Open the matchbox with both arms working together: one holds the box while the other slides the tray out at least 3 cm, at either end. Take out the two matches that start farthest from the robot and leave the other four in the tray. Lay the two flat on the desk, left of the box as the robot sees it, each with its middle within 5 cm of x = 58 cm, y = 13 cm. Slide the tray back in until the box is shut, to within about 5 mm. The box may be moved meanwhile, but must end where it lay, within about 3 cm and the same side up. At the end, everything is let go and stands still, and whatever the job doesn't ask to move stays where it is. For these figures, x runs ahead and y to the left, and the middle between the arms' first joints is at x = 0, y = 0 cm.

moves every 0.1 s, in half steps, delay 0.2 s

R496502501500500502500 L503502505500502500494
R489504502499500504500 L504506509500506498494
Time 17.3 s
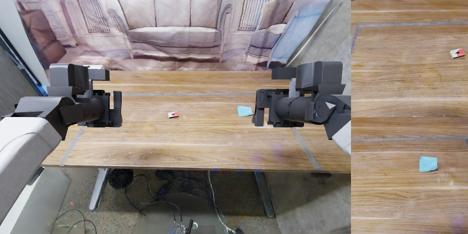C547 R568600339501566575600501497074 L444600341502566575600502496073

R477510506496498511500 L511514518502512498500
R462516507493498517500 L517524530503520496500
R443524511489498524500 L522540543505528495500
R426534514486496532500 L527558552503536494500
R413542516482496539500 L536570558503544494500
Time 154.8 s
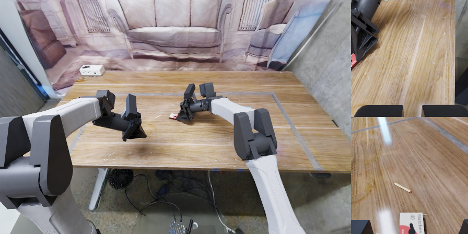C547 R498655395412542524531512594030 L468635350579559517520501402000

R490478531525496507490
R490478531525496507490
R491478527521496506490
R494478523519498506490
R494478519516498503490
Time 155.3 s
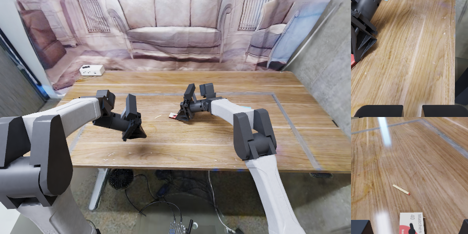C547 R498655397411539525530508595030 L468635350579559517520501402000

R495478517514500503490
R495478513510500502490
R498480512508500502490
R498480510508500502490
R497480507506500503490
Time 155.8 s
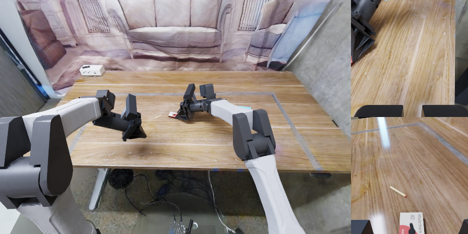C547 R497655398411538526530505595030 L468635350579559517520501402000

R497480506
R497480504
R497482504
R498482502
R498484502
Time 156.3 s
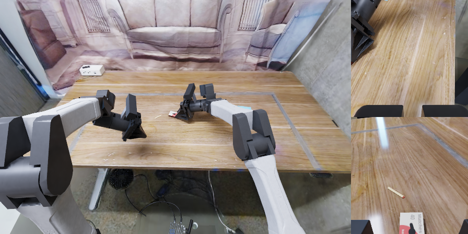C547 R497655399411537527530503595030 L468635350579559517520501402000

R496484499
R498486500
R498488500
R498488500
R498488500
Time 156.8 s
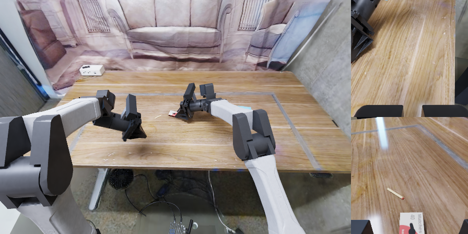C547 R497654399411537527530503595030 L468635350579559517520501402000

R498490498
R498494498
R498494498
R500494498
R500494500
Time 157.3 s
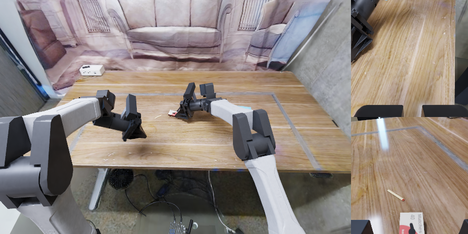C547 R497653399411536527530503595030 L468635350579558517520501402000

R500496500
R500496500
R500496500
R500496500
R500496500
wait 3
R500500500
R500504500
R500510500
R500516500
R500522500
R500522500
R500526498
R501532496
R501532496
R501532494
R503532494
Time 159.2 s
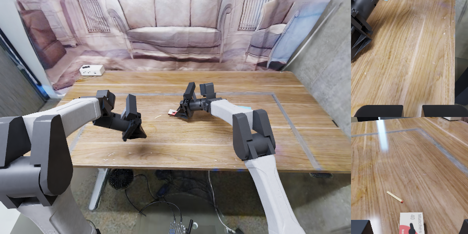C547 R497653400410535527530501595030 L468635350579558517520501402000

R503532494
R501532494
R501532494
R501530494
R503528496
R501524496
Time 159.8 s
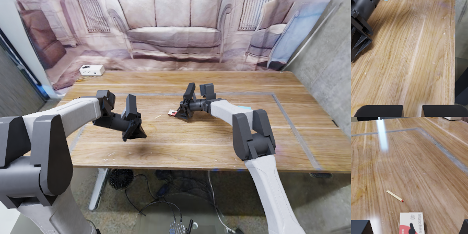C547 R497654400410535527530502595030 L468635350579558517520501402000

R500520498
R501520496
R501520496
R500514498
R500514498
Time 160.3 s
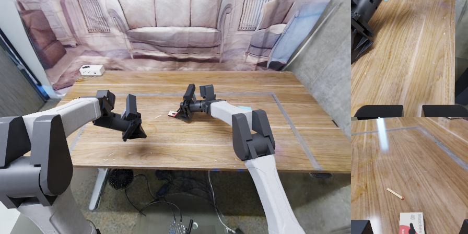C547 R497655400410535527530501596030 L468635350579558517520501402000

R503512496
R503512496
R503512496
R503512496
R503512496
R503512496
R501512496
R501510496
R501510496
R503510496
R503510496496500497528
R503510496496500497528
R503510496496500497526
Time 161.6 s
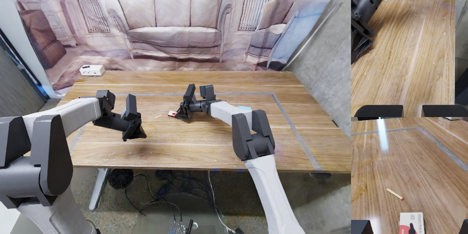C547 R497655400410535527529501596030 L468635350579558517520501402000

R503502505501504496506
R506504511503506496500
R506504511503506496500
R506502511503506496500
R504502509503506496500
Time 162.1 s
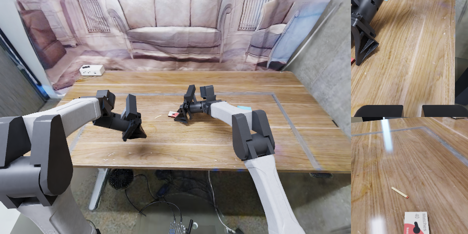C547 R497656398409534524527504596056 L468635350579558517520501402000

R504502509503506496500
R506496509502504498500
R506488511504504499500
R511480508504504499500
R511474506504504499500
R520462500504506499500
R530452492504508499500
R545434480504516499500
R555416470502520502500
R562400463503526505500
R560386465507528507500
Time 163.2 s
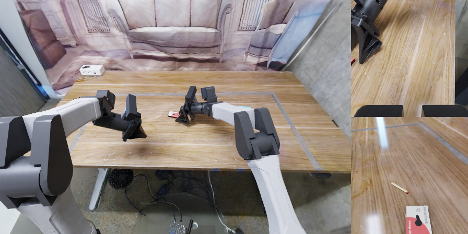C547 R501656394413539530533503594056 L468635350579558517520501402000

R546376472514526511500
R532366480520522512500
R513364494526514515500
R501364506530506516500
R491370517532498516500
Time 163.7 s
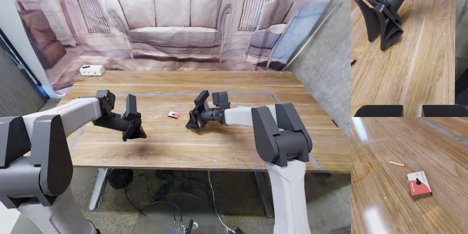C547 R514654384423547544554509584056 L468635350579558517520501402000

R488380518532494516500
R485388515530492516500
R484390511528490515500
R484388511528490515500
R481386513528488515500
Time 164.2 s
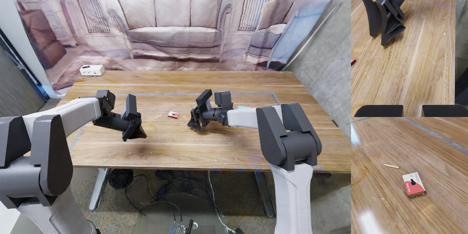C547 R515652384426547548557508582056 L468635350579558517520501402000

R482392511528488515500
R482412507522488512500
R485444501515490509500
R489478496505492505500
R493504495
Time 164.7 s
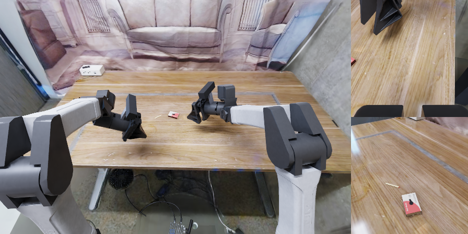C547 R513637387422535551555500584056 L468635350579558517520501402000

R497512495
R500512498
R500512498
R502512500
R502512500
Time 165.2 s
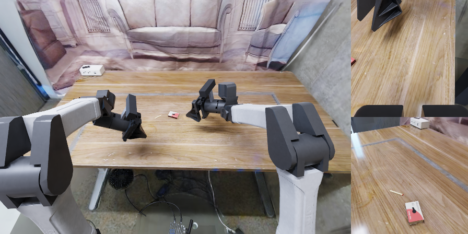C547 R512636386420534549553500585056 L468635350579558517520501402000

R502512500
R502512500
R500510500
R500510500
R502508500
R502506502
R500504502
hold
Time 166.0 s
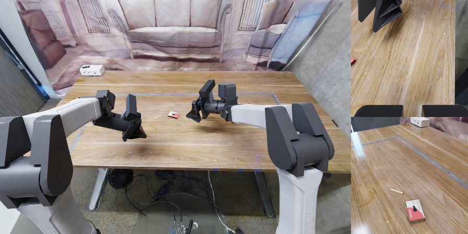C547 R512637386420535549553502585056 L468635350579558517520501402000

hold
R502496502
R502496502
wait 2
L500500500500500500540
L500500500500500500540
L500500500500500500540
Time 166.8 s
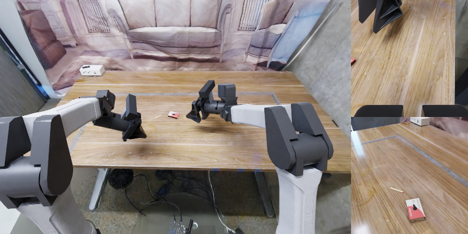C547 R513638386420535549553502585056 L468635350579558517520501402012

L500500500500500500540
L500500500500500500527
L500500500500500500510
hold
hold
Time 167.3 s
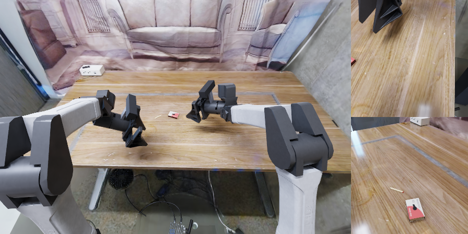C547 R513638386420535549553502585056 L468635350579558517520501402075

hold
hold
hold
hold
hold
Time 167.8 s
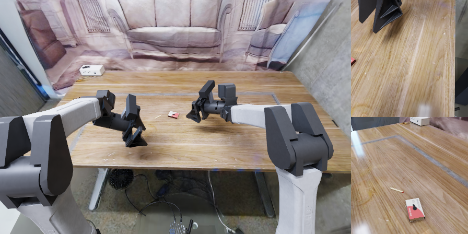C547 R513638386420535549553502585056 L468635350579558517520501402074

hold
hold
hold
hold
hold
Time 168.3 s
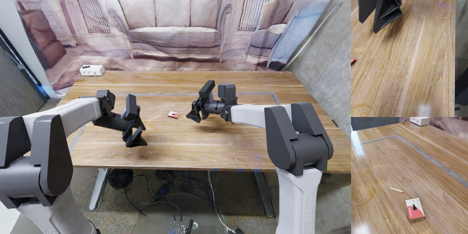C547 R513638386420535549553502585056 L468635350579558517520501402074

hold
hold
hold
hold
hold
